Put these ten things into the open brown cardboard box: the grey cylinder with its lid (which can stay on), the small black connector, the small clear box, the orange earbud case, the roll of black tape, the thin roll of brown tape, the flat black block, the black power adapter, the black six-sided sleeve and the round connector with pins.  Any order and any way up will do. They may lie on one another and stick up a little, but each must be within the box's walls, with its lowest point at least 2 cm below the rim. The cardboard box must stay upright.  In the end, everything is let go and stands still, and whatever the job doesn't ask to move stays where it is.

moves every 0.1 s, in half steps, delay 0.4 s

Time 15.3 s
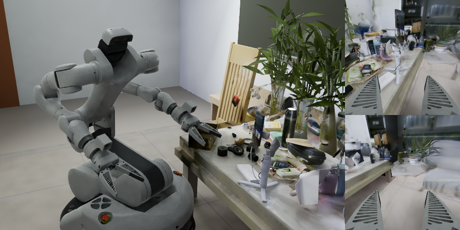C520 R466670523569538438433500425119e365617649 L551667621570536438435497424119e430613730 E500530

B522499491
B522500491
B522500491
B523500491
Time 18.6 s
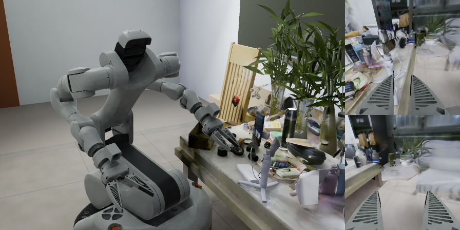C520 R475670501562538431426500433119e387617636 L571667606555547431420505440027e461599715 E500530

L504512569517512505500
L508512570520514505500e535448519
L510512569519514506500e539450520
L508514568517514505500
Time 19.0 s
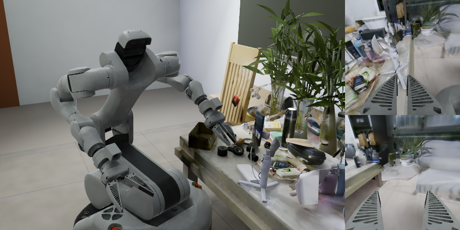C520 R475670501562538431426500433119e387617636 L571668619547557432414510449025e464587719 E500530

L511514570517514505500
L514510567517514505500
L515510566517514505500
L515510566519514504500
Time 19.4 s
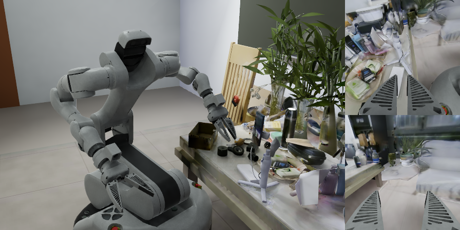C520 R475670501562538431426500433119e387617636 L574670634539567437410514459025e470579722 E500530

L516510565517514502500
L519512567517516502500
L522512570519516504500
L522512567519514504500
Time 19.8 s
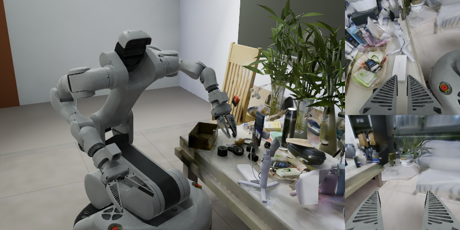C520 R475670501562538431426500433119e387617636 L577671647531575442406515470025e477573724 E500530

L522514567519514504500
L522514570519516504500
L524512566519514504500
L525512564519514504500
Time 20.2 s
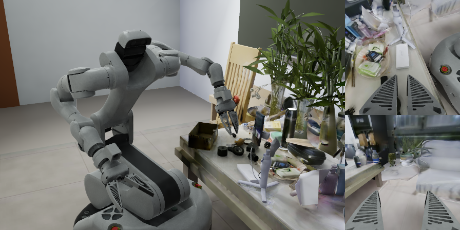C520 R475670501562538431426500433119e387617636 L581673661524583449403516481025e485569725 E500530

L525512567520516502500
L522510556517514502500
L522512556516512504500e554468492
L525514564517514505500e560466488
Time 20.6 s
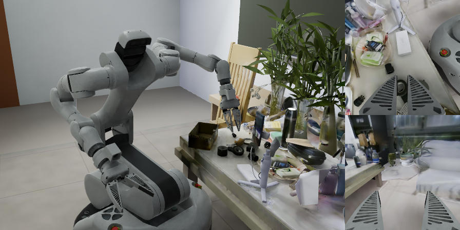C520 R475670501562538431426500433119e387617636 L586676674517589458402515492025e494565726 E500530

L517510549514512502500
L519510547514512502500
L525512559516514504500
L528514564519514504500
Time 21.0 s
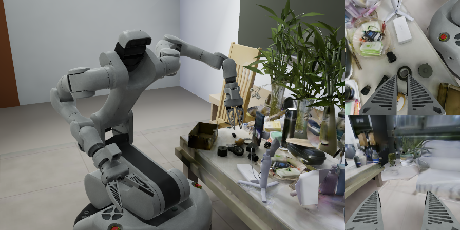C520 R475670501562538431426500433119e387617636 L591678687512594467401514502025e503562725 E500530

L526514560519514504500e552488485
L525512556516514504500e550488484
L523512554516514504500
L522512550516512504500
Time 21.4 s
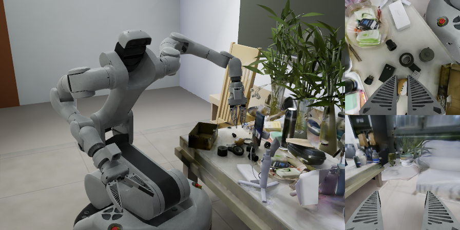C520 R475670501562538431426500433119e387617636 L596680698508597477401511512025e512560724 E500530

L521510545514512502500
L521510542513510504500
L518508539511510502500
L511506524507508501500
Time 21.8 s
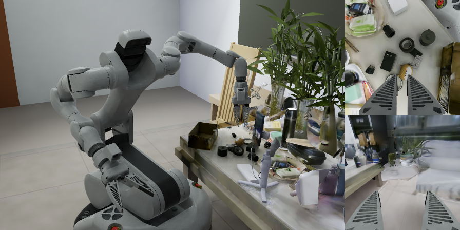C520 R475670501562538431426500433119e387617636 L600682708505599487402507521025e521559721 E500530

L509504519506506503500
L509506522506506503500
L509506522507506501500
L505504515504504501500
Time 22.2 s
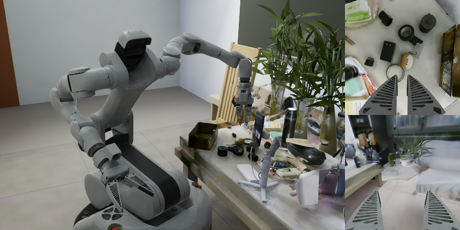C520 R475670501562538431426500433119e387617636 L604684715503600493404505527025e527560719 E500530

L503504514504504501500
L503504514
L502504513504504501500
L501504514506504503500
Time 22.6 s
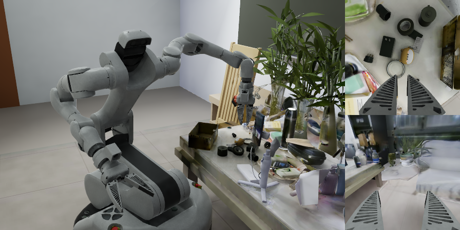C520 R475670501562538431426500433119e387617636 L606684718502600496404503529025e530561718 E500530

L501504514506504503500
L503502511
L502500507
L499500504
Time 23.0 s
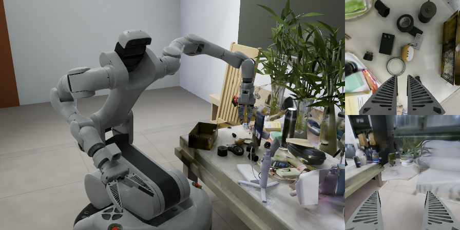C520 R475670501562538431426500433119e387617636 L607685721501600499405501531025e531561717 E500530

hold
hold
hold
hold
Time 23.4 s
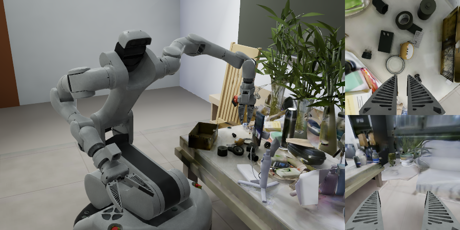C520 R475670501562538431426500433119e387617636 L607685722501600500405501532025e532561717 E500530

hold
L498516490500502500500
L496532480500504497500
L495546482500504497500
L498548490500504497500
L501546496
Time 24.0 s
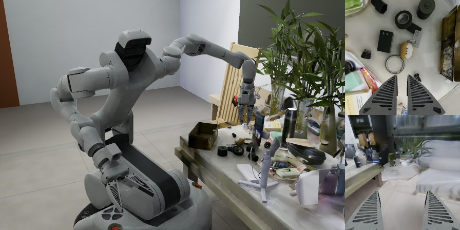C520 R475670501562538431426500433119e387617636 L607686722500600500406500533025e533562717 E500530

L504544493499504499500e510530501
L504542496e510532501
L507536490
L507522493
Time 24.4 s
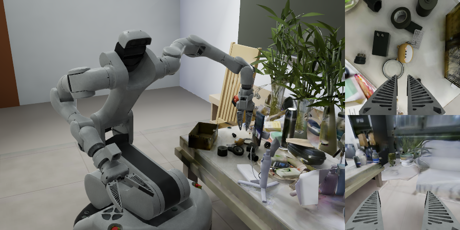C520 R475670501562538431426500433119e387617636 L605695720501600501407501536025e534564717 E500530

L504518496
L503522497
L503522497
L506512497
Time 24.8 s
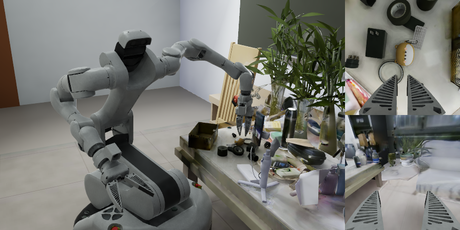C520 R475670501562538431426500433119e387617636 L605702719501600501407501537025e536568717 E500530

L503510497499500501500
L500512497
L500512494
L498512493
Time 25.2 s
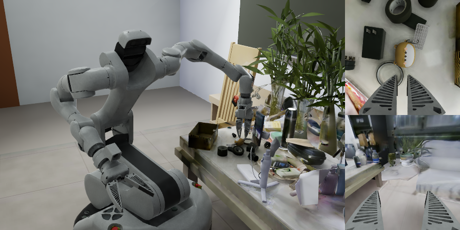C520 R475670501562538431426500433119e387617636 L605706719502600501407501537025e537570716 E500530

L500512494
L501508493
L503504494
L504502496
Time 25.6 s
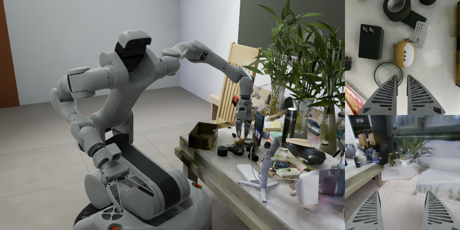C520 R475670501562538431426500433119e387617636 L605708720500600501407500537025e538571715 E500530

L504502496
L504502496
L501500496
hold
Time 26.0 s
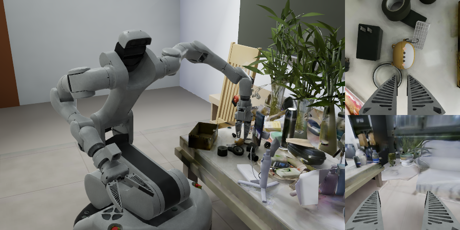C520 R475670501562538431426500433119e387617636 L605709719501600500407500538025e538571715 E500530

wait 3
L500500500501498501495
L500500500501498501495
L500500497500500500492
L499500499500500500492
L500500500500500500492
L500500503500500500495
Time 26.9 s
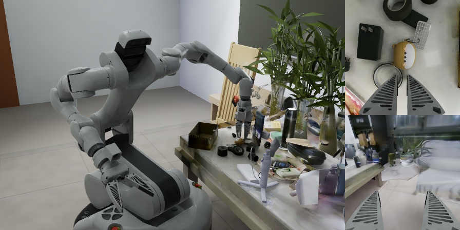C520 R475670501562538431426500433119e387617636 L605709719501600501407500536020e538571715 E500530

L499500501500500500495
L500500500500500500495
L500500500500500500495
L500500500500500500495
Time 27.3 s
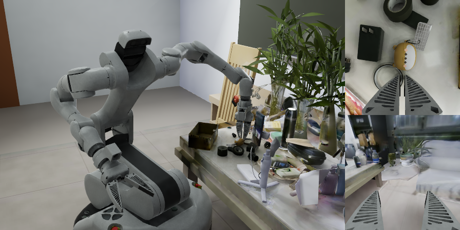C520 R475670501562538431426500433119e387617636 L605709719501600500407500537008e538571715 E500530

L500500500500500500495
L503494506499500501506
L505488513
L507474510
L506464505500502503500
L504454507501500501500
